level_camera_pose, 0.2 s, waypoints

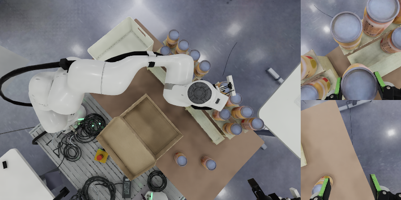R 493 782 -314, 26 96 13, 45 0 -89, 76. L 289 783 129, 40 91 13, 32 0 -95, 64. Camera 1033, 1 99 13, 100 -1 0
R623695172526596513545500411076 L572696282540591513532500405064

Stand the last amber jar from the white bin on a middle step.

L580703276541590512528499404044
